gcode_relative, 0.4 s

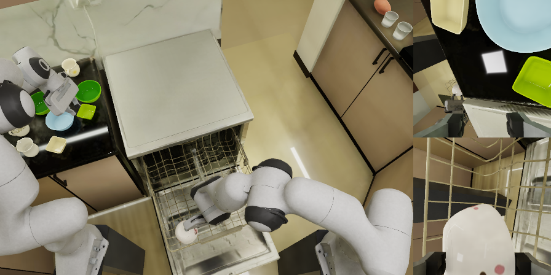R 111 85 -241, -33 67 -67, 32 -59 -75, 61. L 508 568 125, -37 -49 -79, 89 5 -45, 39. Camera -155 1 1207, 45 2 -89, 3 -100 -1

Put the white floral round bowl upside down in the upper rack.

T1 G91 G1 X1.6 Y-0.9 Z-18.7 A0.1 B-0.1 C0.0 S77.9
T2 G91 G1 X48.5 Y76.5 Z-20.8 A17.6 B-0.1 C-6.9 S39.4
